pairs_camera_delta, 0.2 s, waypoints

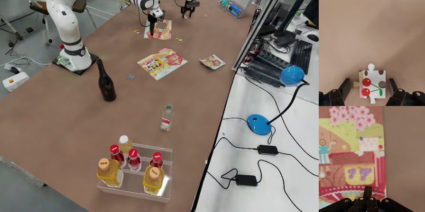R -62 -611 1437, -6 56 83, -11 82 -56, 0. L 264 -874 1667, -6 56 83, -93 27 -25, 71. Camera 873, 6 -56 -82

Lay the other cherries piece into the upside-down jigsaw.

R: position x=+0 y=+0 z=+0 rotation rx=+0.1 ry=+0.0 rz=+0.0 grip=+1 | L: position x=+0 y=+0 z=+0 rotation rx=+0.1 ry=+0.2 rz=+0.1 grip=-5
